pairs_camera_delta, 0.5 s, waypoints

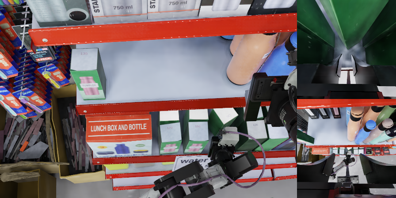R 246 -12 630, -4 -60 80, 100 -3 2, 87. L 261 162 1198, 0 -64 77, 100 3 3, 32. Camera 884, 0 -38 -93

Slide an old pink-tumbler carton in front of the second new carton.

R: position x=+0 y=+0 z=+0 rotation rx=+0.0 ry=+0.1 rz=-0.1 grip=+1 | L: position x=+12 y=-4 z=-15 rotation rx=+0.5 ry=+1.2 rz=+0.1 grip=-1
